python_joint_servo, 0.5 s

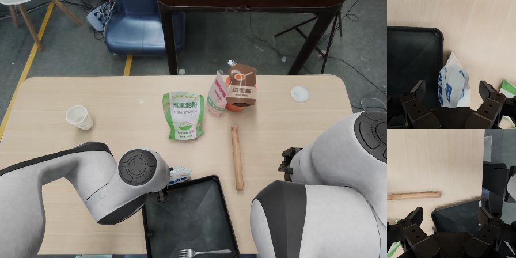R joints 1 -40 1 -153 0 113 44, 335 -245 320, 0 -1 -100, -100 -3 0, 85. L joints -88 -7 66 -157 29 159 158, 379 69 119, 14 1 -99, 94 32 13, 82. Camera 230 -49 882, 39 4 -92, 7 -100 -1
right.servo_j([0.011, -0.697, 0.009, -2.664, 0.001, 1.966, 0.770])
right.gripper.move(0.085)
left.servo_j([-1.538, -0.124, 1.148, -2.736, 0.500, 2.768, 2.757])
left.gripper.move(0.082)

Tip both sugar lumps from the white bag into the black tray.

left.servo_j([-1.528, -0.125, 1.144, -2.741, 0.521, 2.777, 2.751])
left.gripper.move(0.021)
